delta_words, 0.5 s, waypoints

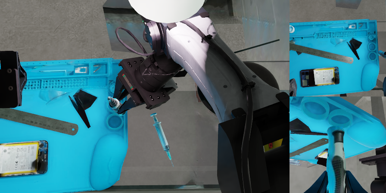R -49 595 200, -60 74 -31, 53 9 -84, 21. L -224 398 173, 1 89 45, 100 -2 2, 98. Camera 700, 0 94 34, 100 0 0

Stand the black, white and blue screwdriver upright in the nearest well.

R left 10 down 5 near 10 tipnear 9 cw 5 tipleft 4 close 21 L right 0
